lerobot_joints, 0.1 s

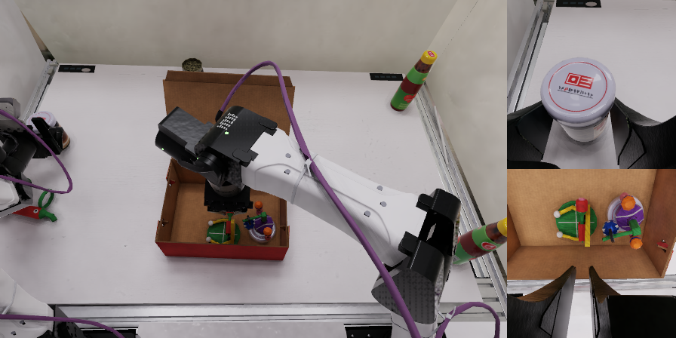R joints 57 116 114 -78 15 59, 237 25 154, 30 -2 -95, -6 -100 0, 16. L joints 29 118 50 56 28 3, 481 485 68, 98 1 -17, 2 -100 2, 60. Camera -1 5 702, 51 -4 -86, -2 -100 4
{"right_j1.pos": 56.6, "right_j2.pos": 116.1, "right_j3.pos": 113.8, "right_j4.pos": -78.2, "right_j5.pos": 15.1, "right_j6.pos": 58.7, "right_grip.pos": 18, "left_j1.pos": 28.7, "left_j2.pos": 117.9, "left_j3.pos": 50.4, "left_j4.pos": 56.4, "left_j5.pos": 27.9, "left_j6.pos": 3.4, "left_grip.pos": 67}

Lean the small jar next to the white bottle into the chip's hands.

{"right_j1.pos": 56.6, "right_j2.pos": 116.1, "right_j3.pos": 113.8, "right_j4.pos": -78.2, "right_j5.pos": 15.1, "right_j6.pos": 58.7, "right_grip.pos": 17, "left_j1.pos": 28.8, "left_j2.pos": 107.7, "left_j3.pos": 53.0, "left_j4.pos": 45.8, "left_j5.pos": 28.0, "left_j6.pos": 3.7, "left_grip.pos": 21}
